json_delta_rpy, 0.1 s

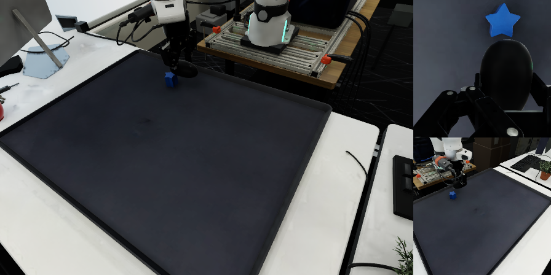R 411 -97 91, 0 0 -100, -100 0 0, 59. Camera 887 350 488, -52 -41 -75, -56 82 -6

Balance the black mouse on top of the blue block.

{"arm": {"position": {"x": 0.0, "y": -3.0, "z": -0.6}, "grip": 0.21}}
